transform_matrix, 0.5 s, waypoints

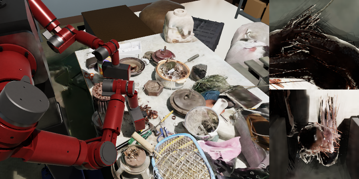R 399 -218 19, 13 9 -99, -10 -99 -11, 31. L 420 90 17, 4 6 -100, 80 -60 0, 58. Camera 131 -800 849, 30 67 -68, 91 -41 0
right matrix: 0.987 -0.098 0.127 0.399 -0.110 -0.989 0.094 -0.218 0.117 -0.106 -0.987 0.019; gripper: 0.031
left matrix: 0.603 0.796 0.041 0.420 0.794 -0.605 0.056 0.090 0.070 -0.001 -0.998 0.017; gripper: 0.058

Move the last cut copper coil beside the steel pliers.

right matrix: 0.987 -0.095 0.128 0.399 -0.108 -0.990 0.094 -0.217 0.118 -0.107 -0.987 0.018; gripper: 0.010
left matrix: 0.604 0.796 0.041 0.420 0.794 -0.605 0.056 0.090 0.069 -0.001 -0.998 0.017; gripper: 0.047
